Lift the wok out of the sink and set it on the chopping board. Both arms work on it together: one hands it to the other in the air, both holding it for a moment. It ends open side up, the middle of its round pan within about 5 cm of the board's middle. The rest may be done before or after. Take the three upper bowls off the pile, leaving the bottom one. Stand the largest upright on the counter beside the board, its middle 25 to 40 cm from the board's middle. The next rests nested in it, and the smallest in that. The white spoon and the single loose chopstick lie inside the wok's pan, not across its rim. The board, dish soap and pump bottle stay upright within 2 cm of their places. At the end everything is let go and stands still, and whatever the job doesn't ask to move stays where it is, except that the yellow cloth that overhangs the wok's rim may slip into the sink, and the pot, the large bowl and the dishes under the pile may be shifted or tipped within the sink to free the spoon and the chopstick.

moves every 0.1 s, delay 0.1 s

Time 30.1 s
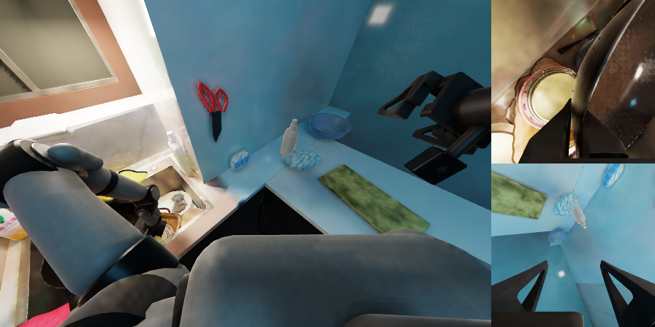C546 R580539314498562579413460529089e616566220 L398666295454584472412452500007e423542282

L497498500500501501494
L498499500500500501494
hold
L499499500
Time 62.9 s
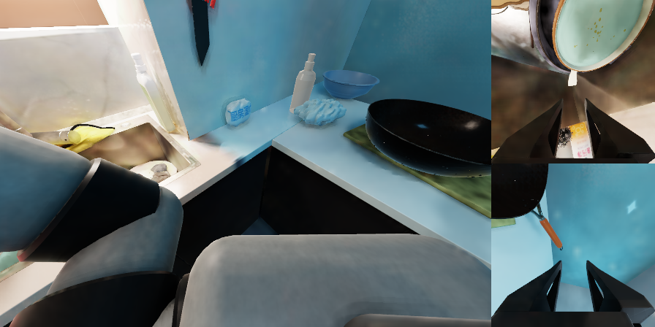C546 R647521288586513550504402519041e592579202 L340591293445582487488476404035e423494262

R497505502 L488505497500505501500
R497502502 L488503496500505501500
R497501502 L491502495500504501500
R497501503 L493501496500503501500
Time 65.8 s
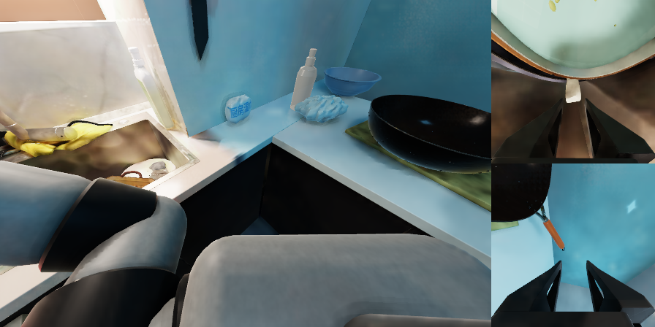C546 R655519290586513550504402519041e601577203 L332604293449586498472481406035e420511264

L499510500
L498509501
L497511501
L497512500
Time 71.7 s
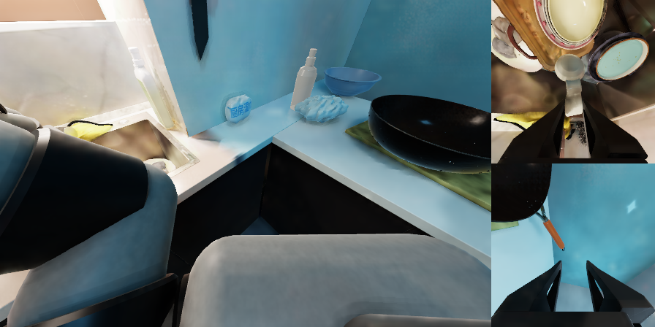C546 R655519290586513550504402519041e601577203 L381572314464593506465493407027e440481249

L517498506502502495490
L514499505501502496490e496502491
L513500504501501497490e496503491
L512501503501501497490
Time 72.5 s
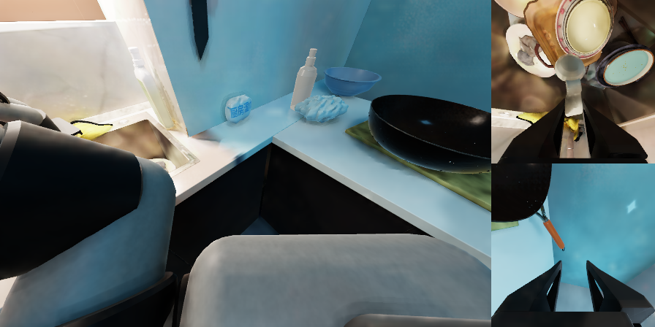C546 R655519290586513550504402519041e601577203 L389570317472595511461499408027e440481245

L506502501
L504503500
L504503500
L504503501
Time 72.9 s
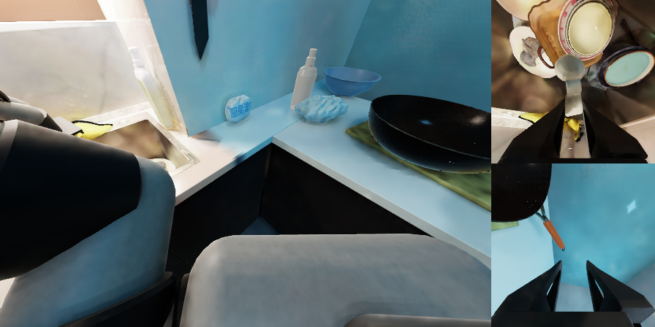C546 R655519290586513550504402519041e601577203 L391569317473596512461500408027e440480245

L503502500
L501502500
hold
hold
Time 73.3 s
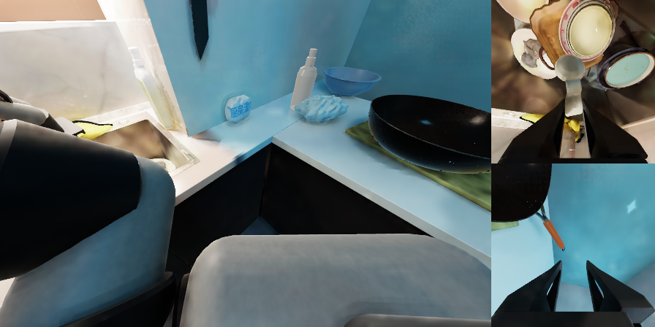C546 R655519290586513550504402519041e601577203 L391570317473596512461500408027e440480245

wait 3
L515499504501503495490
L529496508503506490490
L534494510505507489490
L535493511506508489490
L537494511506509488490
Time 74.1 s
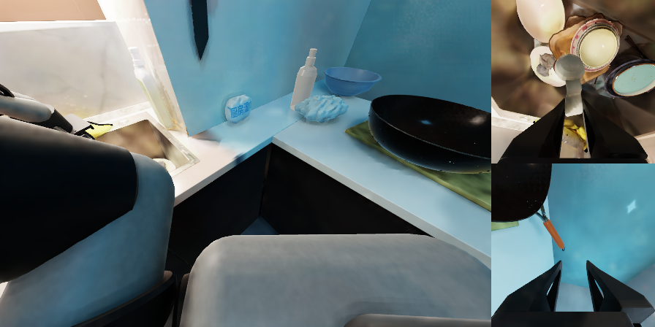C546 R655519290586513550504402519041e601577203 L402568319487598517455509411027e440481243

L529496509505508490490
L530497508506508490490
L534496508506510488490
L528497506505508490490
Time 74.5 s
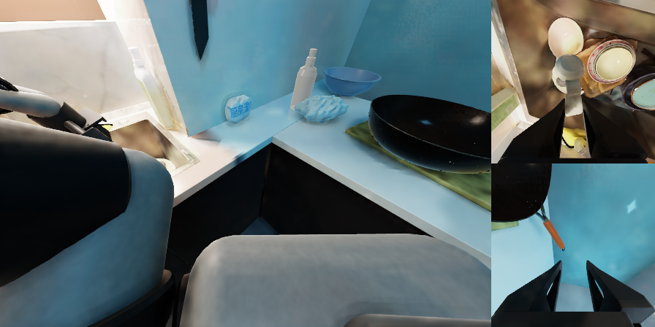C546 R655519290586513550504402519041e601577203 L415566323504597524447523418027e438482240

L526497508505507491490
L532496508506509489490
L529497506505509490490
L528496506505508490490
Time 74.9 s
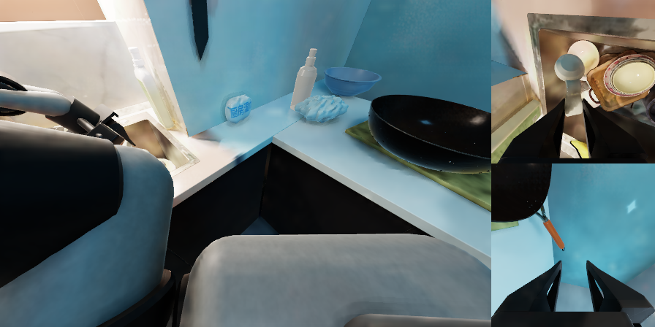C546 R655519290586513550504402519041e601577203 L427565326521593529443536427027e435484239

L532496508506509489490
L527497506505508491490
L528498506505509490490
L533495508506510488490
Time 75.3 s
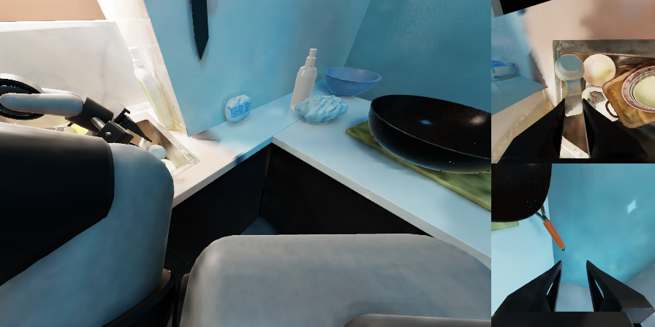C546 R655519290586513550504402519041e601577203 L438564328537587532441549436027e432487240

L527496507505508491490
L527496506505508491490
L533496506506510488490
L529497505504508490490
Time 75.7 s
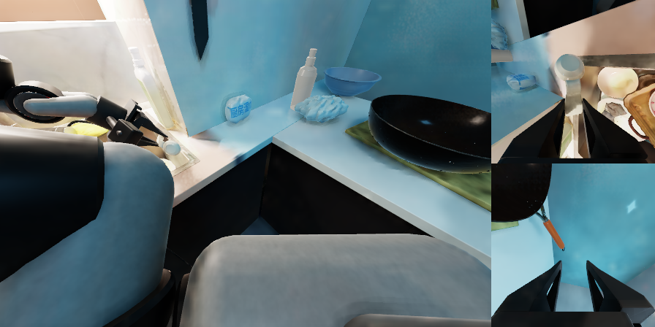C546 R655519290586513550504402519041e601577203 L450562331553578533442562447027e427492241

L528497505504508491490
L533495507506510489490
L529498505505508490490
L529499504503507490490
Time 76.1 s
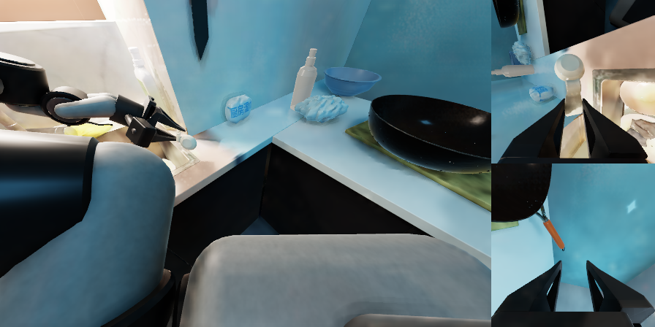C546 R655519290586513550504402519041e601577203 L462560334567567531446573458027e422498245

L533496506504508490490
L537495505505509489490
L537496505504507491490
L536495505504506493490
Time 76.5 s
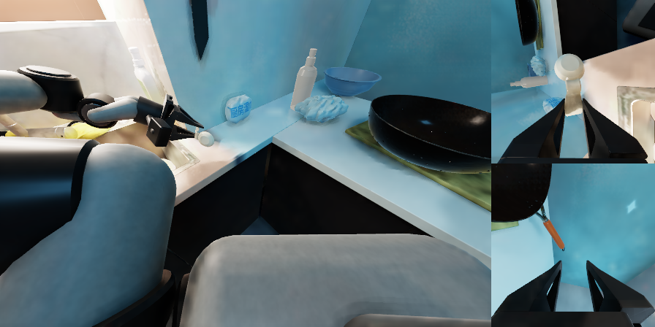C546 R655519290586513550504402519041e601577203 L475558336578556526452582468027e418506249

L537495504503507493490
L525498503502505495490
L526498502501503496490
L531497502502502498490
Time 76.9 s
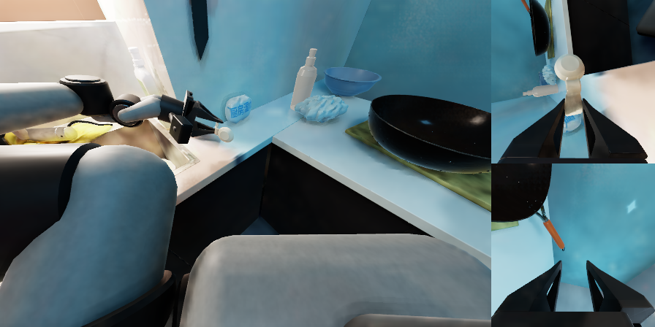C546 R655519290586513550504402519041e601577203 L487555337585549522457587475027e414515254

L538493501502504497490
L526496501501503498490
L526494502
L531494502501501501490
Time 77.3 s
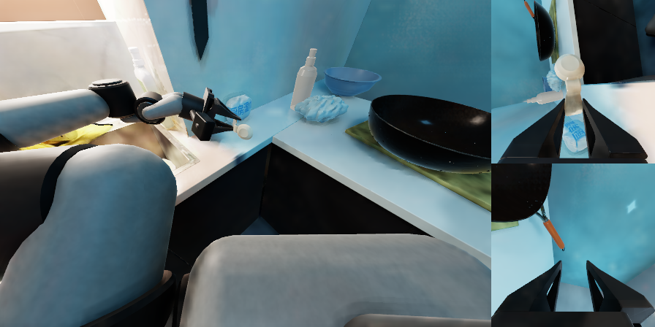C546 R655519290586513550504402519041e601577203 L500554338586547520458588478027e413526259

L538491499
L527493499
L526494500501501501490
L531494502
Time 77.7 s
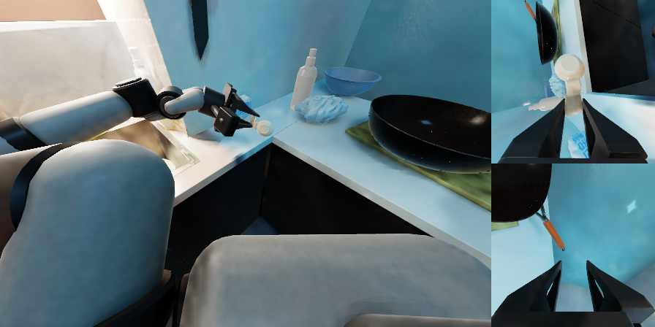C546 R655519290586513550504402519041e601577203 L512551339586547519456587478027e413535265

L538491499501502501490
L527493499
L526492501
L531493502501500502490
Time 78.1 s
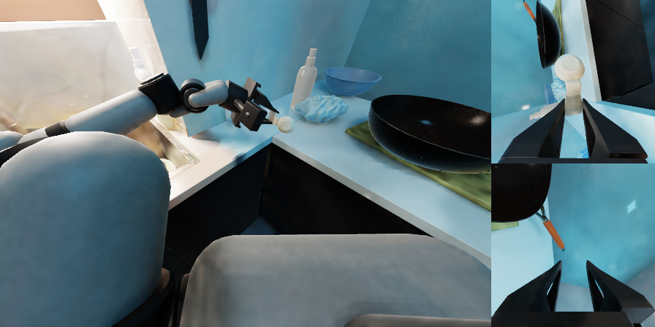C546 R655519290586513550504402519041e601577203 L524549339585549518455587479027e417543273

L537492499
L526492500
L525493502501501501490
L530494503501500503490e520499523
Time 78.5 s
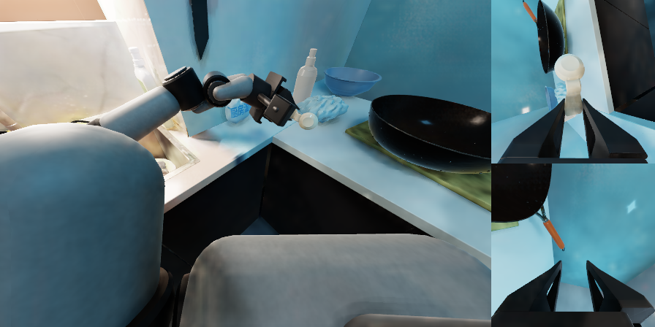C546 R655519290586513550504402519041e601577203 L536546338585551517453586480027e423546282

L536491503e524497526
L525492503
L524494504501500501490
L530496505
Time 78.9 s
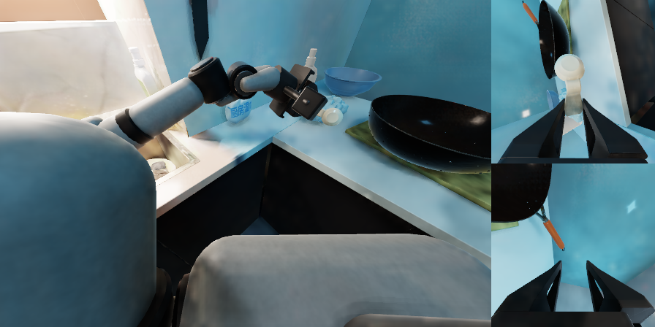C546 R655519290586513550504402519041e601577203 L548543338584552517451585481027e431546290

L536492502501500502490
L526492501
L525493503501500501490
L530496505500500502490
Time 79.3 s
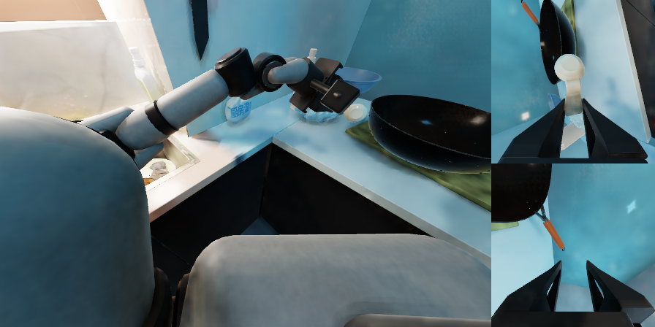C546 R655519290586513550504402519041e601577203 L560541338583554516449584481027e441545298

L536494503
L527493501
L526494502501500502490
L530496504
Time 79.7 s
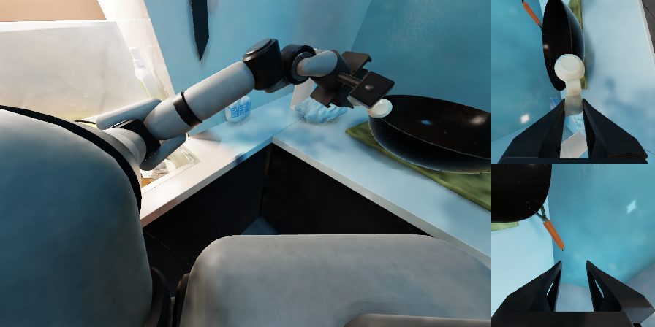C546 R655519290586513550504402519041e601577203 L572539339582555516447583482027e451543304

L536493503500500502490
L527494500
L526494502
L530496503501499502490
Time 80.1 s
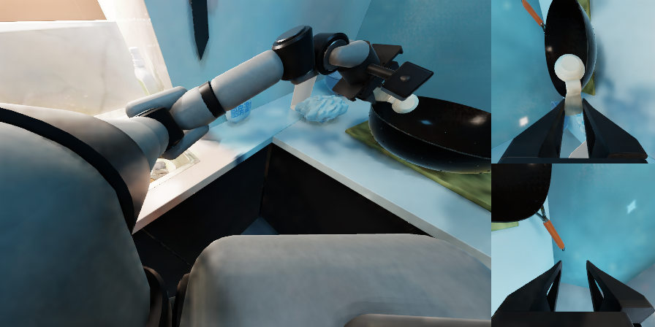C546 R655519290586513550504402519041e601577204 L583536339581557515445582482027e461540308

L536495503
L527494500501501502490e528497504
L526495501
L531495504
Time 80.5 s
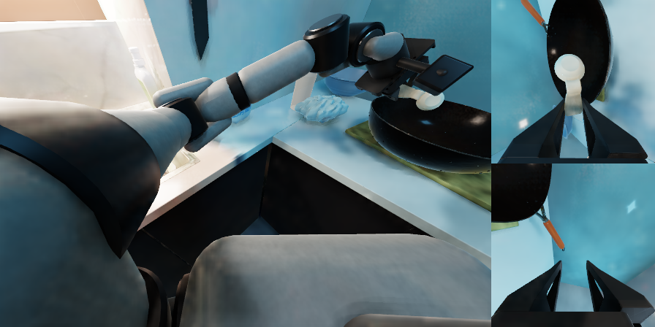C546 R655519290586513550504402519041e601577203 L596534339579560515443580483027e475536310

L535494503500500502490
L527493498
L527498498501501502490
L531503503
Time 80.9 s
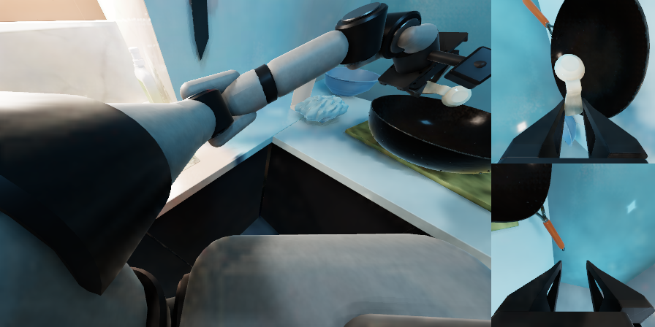C546 R655519290586513550504402519041e601577204 L607532339578561514441579482027e486533310

L536506503501500503490
L525502499
L517513497501500501490
L514527501500499502490
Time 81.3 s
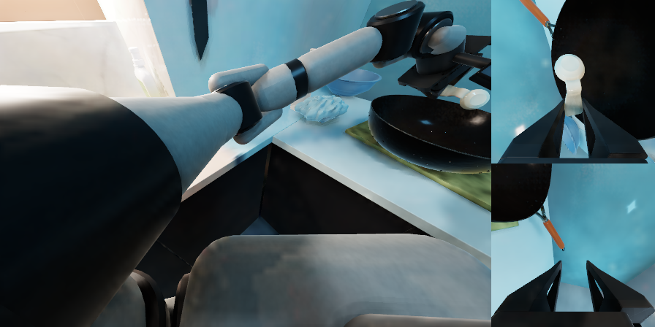C546 R655519290586513550504402519041e601577203 L619534339576564514438577483027e498529307

L513538506499498504490
L510524504
L510523501500500501490
L510530501500499502490
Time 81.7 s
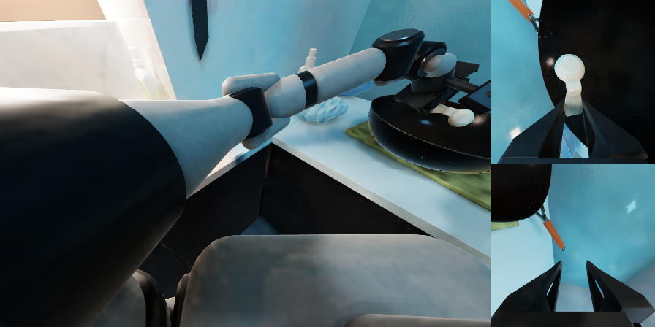C546 R655519290586513550504402519041e601577204 L624545340572567515435574482027e503531306

L510537502500499504490
L508525503
L507520502500499501490
L507520502
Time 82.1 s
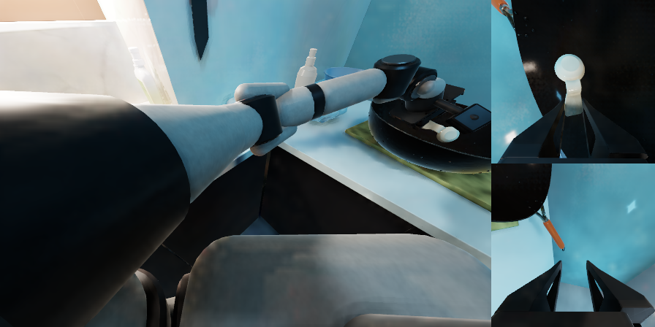C546 R655519290586513550504402519041e601577204 L627556340569570515432571482027e507533305

L506521502500499501490
L504516502
L504512502500500501490
L503510503
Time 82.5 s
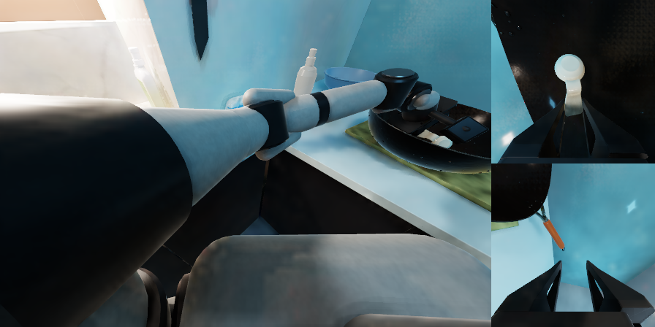C546 R655519290586513550504402519041e601577204 L629563340568572515431570481027e510534303

L502510502
L502509502
L502510503500499501490
L502509503
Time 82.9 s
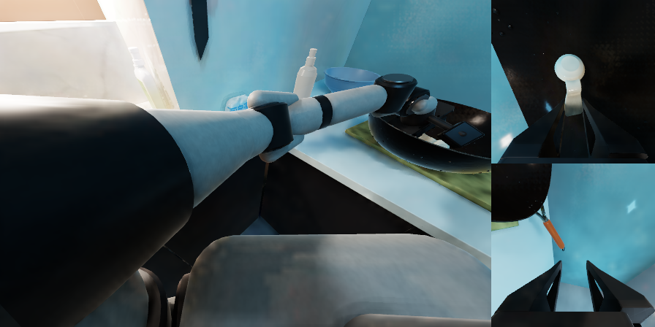C546 R655519290586513550504402519041e601577203 L630566340567573515430569481027e511534303

L502507501
L501505502
L500503503
L499503503
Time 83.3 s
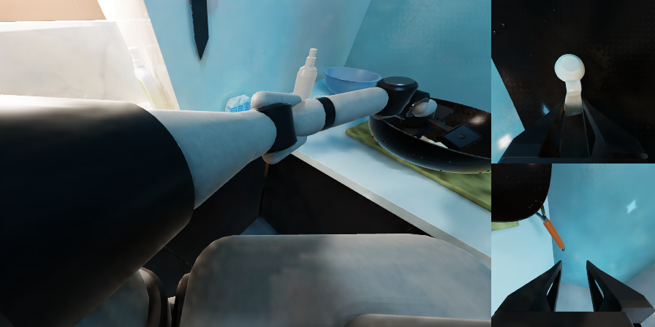C546 R655519290586513550504402519041e601577203 L631567340566573515429568480027e513534302

L499502503
L499502503
L499502503
L500502502
L500502501
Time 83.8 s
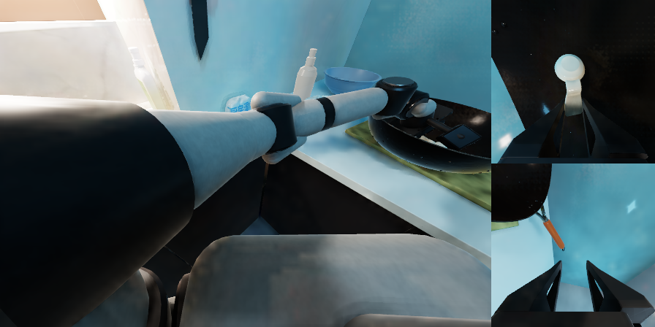C546 R655519290586513550504402519041e601577203 L631567340567573515430568481027e513535302

L499502501
hold
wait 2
L500501500500500500514
L500501500500500500512
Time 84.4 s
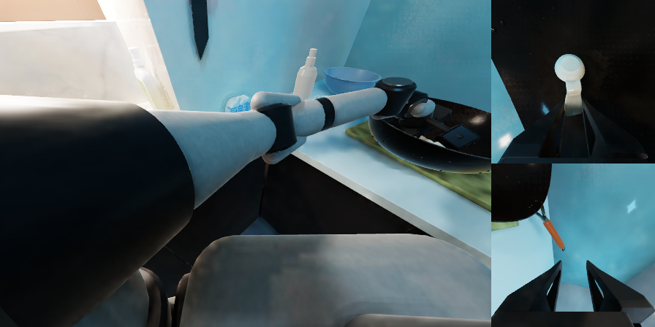C546 R655519290586513550504402519041e601577203 L631568341567573515430568480028e513535302

L500501500500500500509
hold
hold
hold
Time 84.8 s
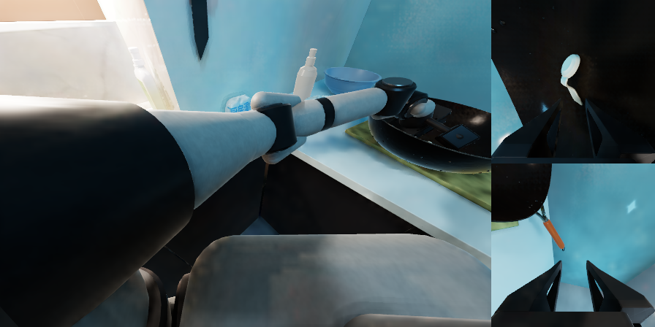C546 R655519290586513550504402519041e601577203 L631568341567573515430568480037e513535302

hold
hold
L496490501499502499500
L492479503499503498500
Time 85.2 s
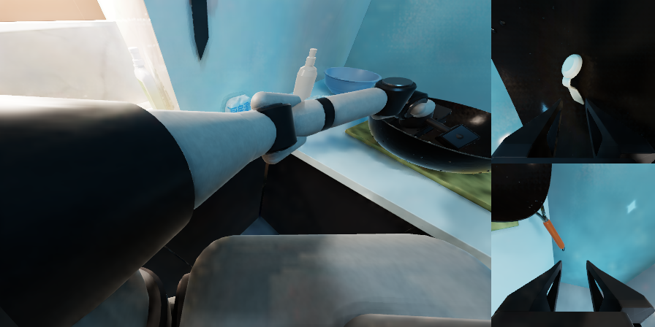C546 R655519290586513550504402519041e601577203 L631568341567573515430568480037e513535302

L484462507498505496500
L478453509498507496500
L476448511498507496500
L476450510498506496500
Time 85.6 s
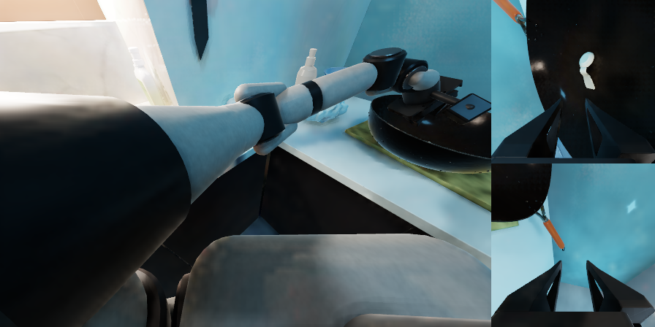C546 R655519290586513550504402519041e601577203 L625550342573568506434573484037e507532305

L478467506498503498500
L480486504
L483496502498499503500
L485497504498498502500
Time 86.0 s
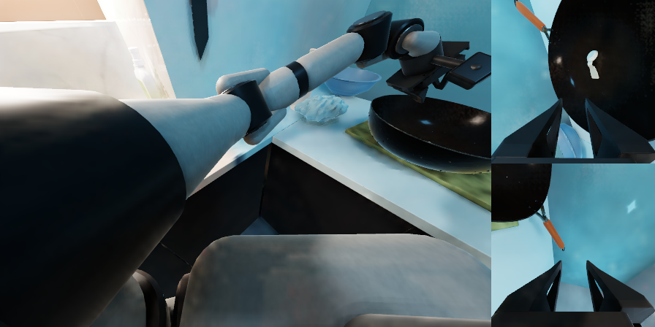C546 R655519290586513550504402519041e601577203 L618537344575566502435575485037e501529307

L488497504
L490497503499499501500
L491498503
L492498502499499501500
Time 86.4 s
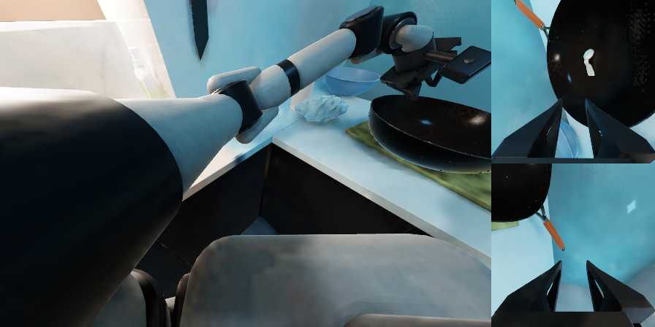C546 R655519290586513550504402519041e601577203 L614536345575566502435574483037e498530308

L492497502499499501500
L491497502499498501500
L494498502
L497501501
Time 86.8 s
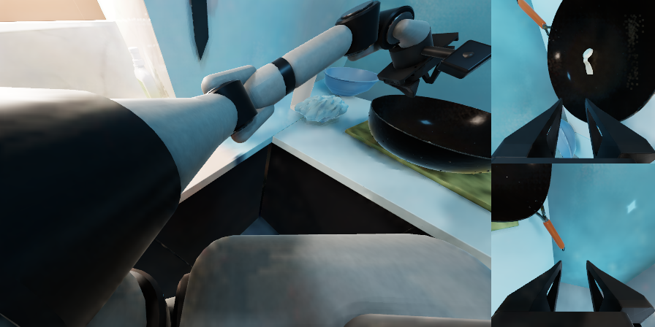C546 R655519290586513550504402519041e601577203 L611534345575566502435574481037e496530308

L498502501
L498502501
L498502501
L498501501
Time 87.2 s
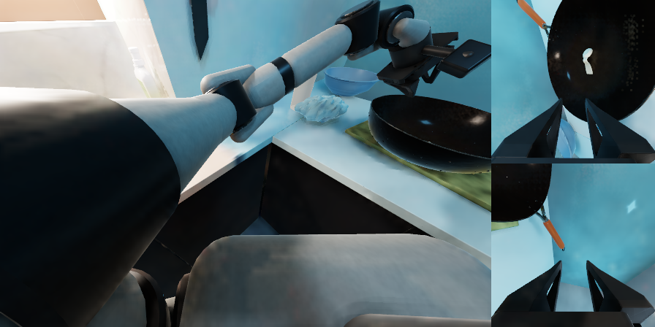C546 R655519290586513550504402519041e601577203 L611534345574567502435573481037e495530309

hold
hold
hold
hold
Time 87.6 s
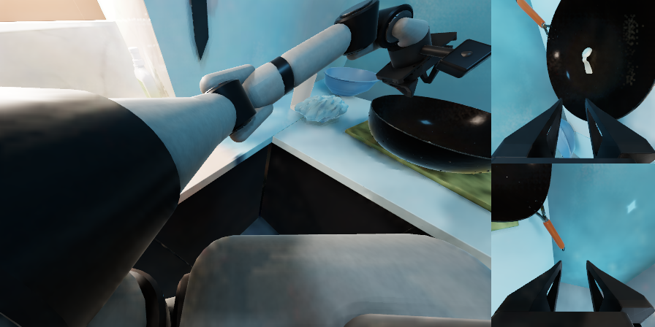C546 R655519290586513550504402519041e601577203 L611534345574567502434573481037e495530309

L486504501497497502488
L471507502495493504488
L462510506495490505495
L472512506496493505500
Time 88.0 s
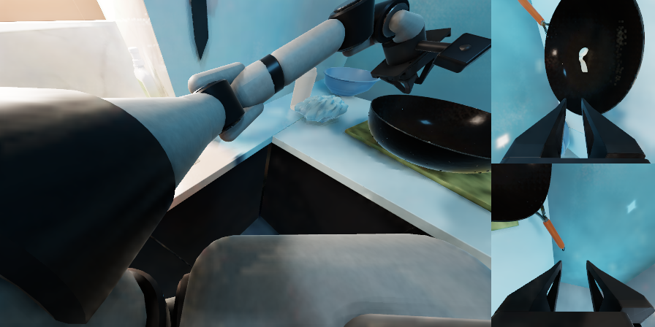C546 R655519290586513550504402519041e601577204 L604533345572569504434570473025e489530309

L473511505496493504500
L468511504495491505500
L463511503495491506500
L472511506496493504500
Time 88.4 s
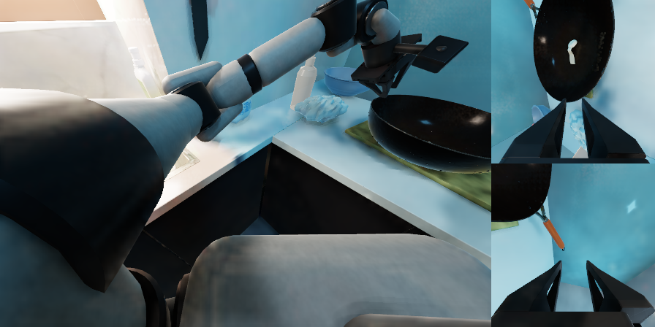C546 R655519290586513550504402519041e601577204 L591536346567574507433564461025e479531310

L474510504496493504500e481507499
L469511502495491505500
L464511503495491505500
L473509506496493503500
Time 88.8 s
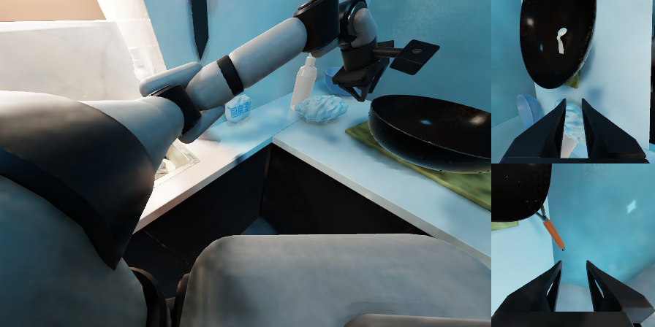C546 R655519290586513550504402519041e601577204 L580539347560579510434556450025e470531309

L473509505496493504500
L468509502495491505500
L463509504495490505500
L473507504496493504500
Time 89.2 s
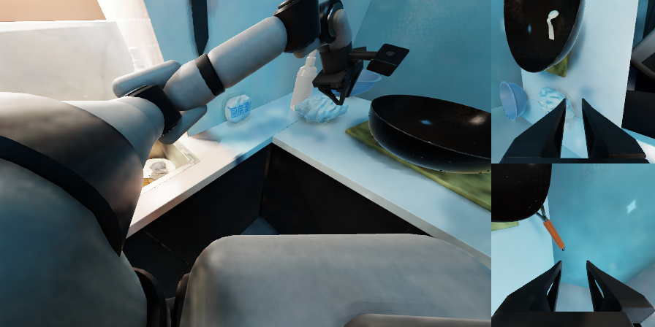C546 R655519290586513550504402519041e601577203 L569542348555583511437550440025e463531307

L474507503496493504500
L469508502496492504500
L463508504495491505500
L473507504496493504500e484488490
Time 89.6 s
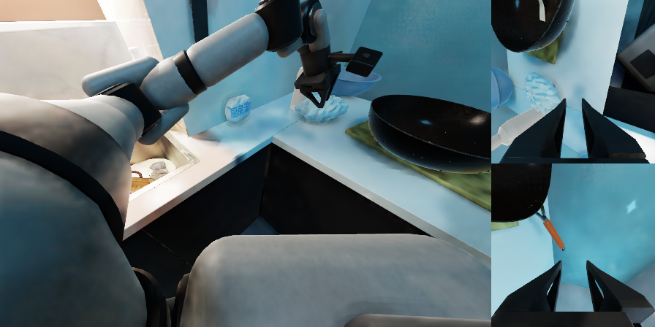C546 R655519290586513550504402519041e601577203 L555545349548587511443541429025e454528304

L474507503497493504500e485486489
L469507504497491505500
L463509506495489505500
L474509503496493504500
